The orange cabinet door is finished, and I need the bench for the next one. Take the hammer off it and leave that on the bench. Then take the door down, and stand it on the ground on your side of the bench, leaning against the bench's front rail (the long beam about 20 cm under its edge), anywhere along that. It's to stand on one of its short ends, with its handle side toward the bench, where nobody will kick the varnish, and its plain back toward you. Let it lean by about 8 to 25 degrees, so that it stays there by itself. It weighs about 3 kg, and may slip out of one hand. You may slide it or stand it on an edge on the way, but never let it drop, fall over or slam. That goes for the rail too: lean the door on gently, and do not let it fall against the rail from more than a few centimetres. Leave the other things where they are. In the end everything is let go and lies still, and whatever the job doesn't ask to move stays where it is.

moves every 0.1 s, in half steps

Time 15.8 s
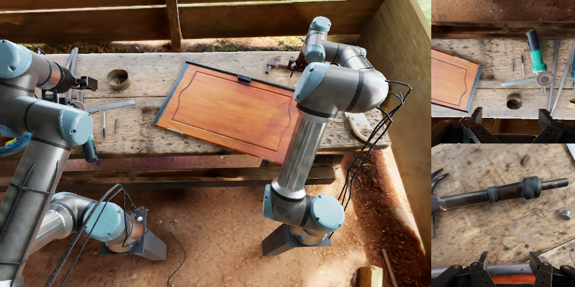C562 R610760478500600500592500460066 L397673386498587549400499497088

R501496494500492500500
R501498494500492500500
R501498494500492500500
R501498494500492500500
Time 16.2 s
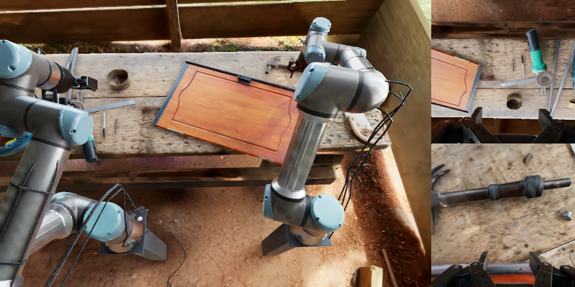C562 R610761477500600500593500463066 L397673386498587549400499497088

R501498494502492500500
R501498494502492500500
R501498494502492500500
R500498496
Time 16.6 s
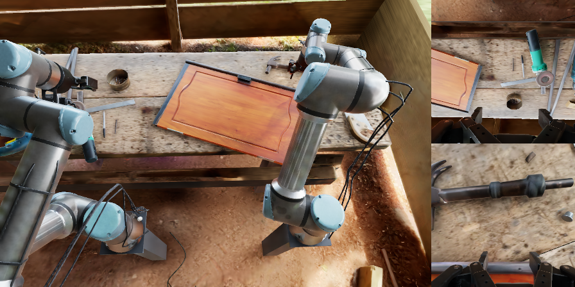C562 R610762477500600500594500466066 L397673386498587549400499497088

R500498496
hold
hold
R500496500
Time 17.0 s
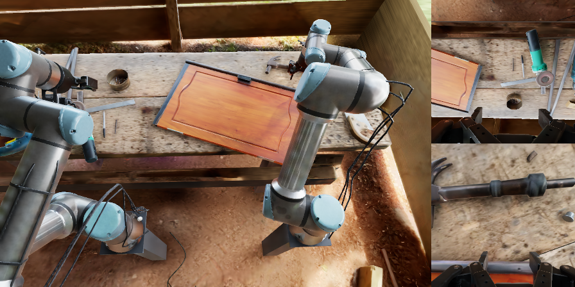C562 R610762476500600500595500468066 L397673386498587549400499497088

R500494500
R500494500
R500496500
hold
hold
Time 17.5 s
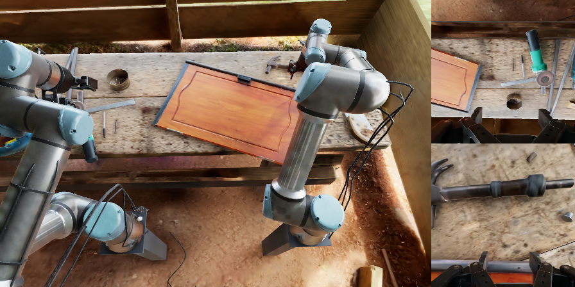C562 R610761476500600501595501468066 L397673386498587549400499497088

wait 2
L509512511498502500500
L537544536492506499500
L579596570482514500500
L631662601470522499500
L616644588474520499500
